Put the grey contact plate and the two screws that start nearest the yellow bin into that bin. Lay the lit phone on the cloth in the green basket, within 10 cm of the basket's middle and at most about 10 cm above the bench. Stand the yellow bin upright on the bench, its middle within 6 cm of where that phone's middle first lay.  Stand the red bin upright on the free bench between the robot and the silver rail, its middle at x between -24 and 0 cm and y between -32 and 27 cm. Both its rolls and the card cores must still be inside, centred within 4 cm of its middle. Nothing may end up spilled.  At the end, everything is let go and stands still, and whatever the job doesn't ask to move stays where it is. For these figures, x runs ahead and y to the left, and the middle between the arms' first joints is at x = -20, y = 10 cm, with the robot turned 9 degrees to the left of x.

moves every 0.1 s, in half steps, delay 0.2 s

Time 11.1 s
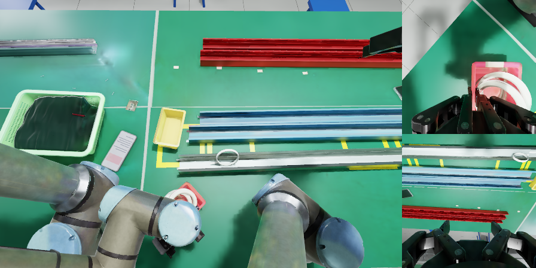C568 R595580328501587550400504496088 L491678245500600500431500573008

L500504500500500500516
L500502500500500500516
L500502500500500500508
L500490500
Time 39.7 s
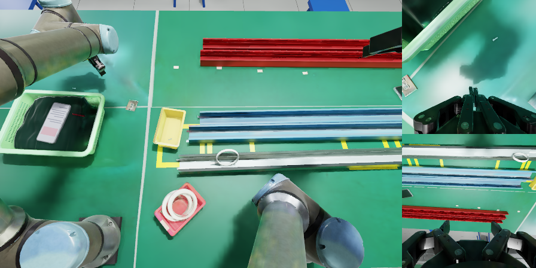C568 R595580328501587550400504496088 L395676389500600500430500571003

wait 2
L524496496500506500496
L589490476500524500496
L675480443500550500496
L743470403500574500496
L771468363500590500496
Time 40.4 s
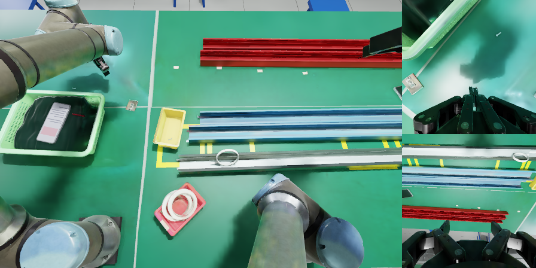C568 R595580328501587550400504496088 L409674386500600500440500580003

L678480399500560500496
L665484380502562499496
L655488358500566500496
L688488308499588498496
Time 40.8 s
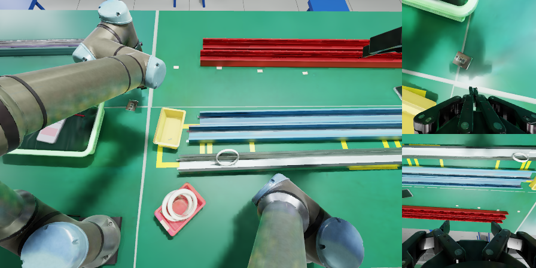C568 R595580328501587550400504496088 L445670367500600500477500597003

L629492340499570498496
L576498393501546497496
L533498452502520499496
L509500488
